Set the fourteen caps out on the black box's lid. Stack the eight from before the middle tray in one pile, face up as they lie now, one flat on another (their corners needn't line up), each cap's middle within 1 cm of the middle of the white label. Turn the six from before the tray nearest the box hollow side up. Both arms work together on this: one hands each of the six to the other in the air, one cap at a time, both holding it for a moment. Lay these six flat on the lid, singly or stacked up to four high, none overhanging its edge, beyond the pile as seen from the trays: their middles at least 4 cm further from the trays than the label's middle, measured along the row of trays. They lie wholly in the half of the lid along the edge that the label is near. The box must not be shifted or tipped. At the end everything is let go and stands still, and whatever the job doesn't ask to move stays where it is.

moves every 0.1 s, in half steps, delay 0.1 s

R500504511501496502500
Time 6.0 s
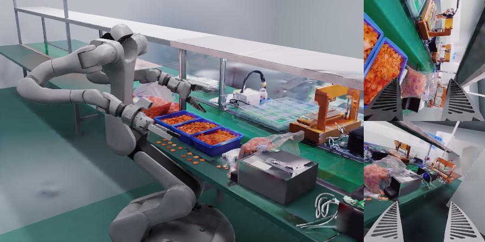C520 R491655628587534465477466409119e332614672 L535653750588534466532406489119e376620795

R497508522501490502500
R495522561501472508495
R488536598503456514495
R484550633505440519494
R482556651506432521494e501482444
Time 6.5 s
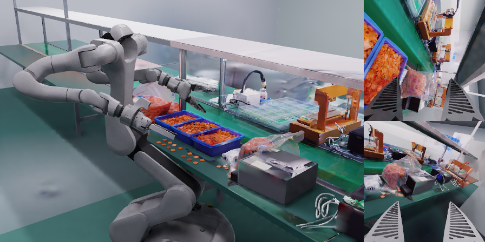C520 R490660642591540487501466406114e330609666 L535653750588534466532406489119e376620795

R482558657506430521494e519514434
R486552650502432518494
R490548644502432516494
R491546641502434518494
R495540621501442515494e605554379
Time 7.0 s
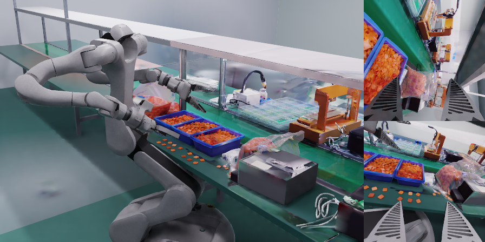C520 R485674681573555540560477423102e339612644 L535653750588534466532406489119e376620795

R497532603500448511494e614544393
R500526583501458508494
R503524567498462507494
R504522558498466507494
R509518550497468503494
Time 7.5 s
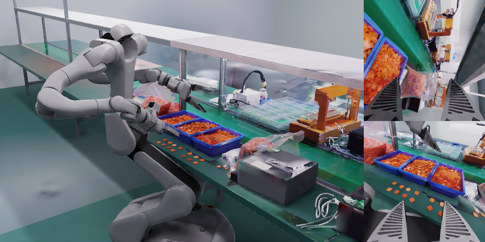C520 R481683708544559567587488453091e365622621 L535653750588534466532406489119e376620795

R515514548497470503494
R522510549497470503494e599576509
R532508552497470499494e602586529
R528508564501468502494
R524518566501468504494
